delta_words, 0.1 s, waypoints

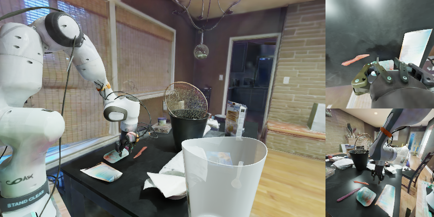R -211 455 857, -17 97 16, -69 0 -72, 61. Camera 530, 0 21 98, 100 -2 0

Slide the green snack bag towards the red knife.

R left 4 down 20 away 16 tipaway 1 tipleft 1 close 1
